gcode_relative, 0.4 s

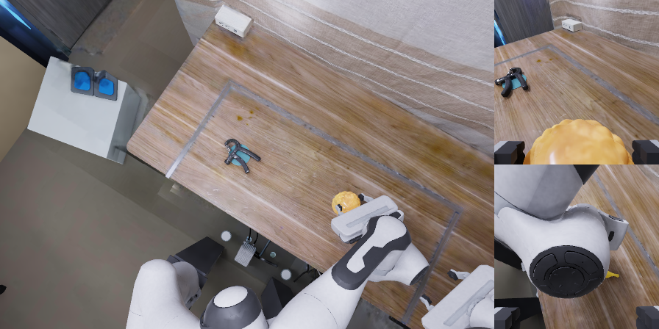R 435 -325 426, 12 35 -93, 93 -35 -1, 78. L 548 -107 208, 39 65 -66, 81 -58 -9, 72. Camera 356 156 1181, 13 9 -99, 51 -86 -1

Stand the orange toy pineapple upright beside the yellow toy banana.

T1 G91 G1 X0.0 Y0.0 Z0.0 A0.0 B0.0 C0.0 S77.7
T2 G91 G1 X0.4 Y-0.2 Z0.4 A-0.2 B-0.1 C-0.1 S77.9
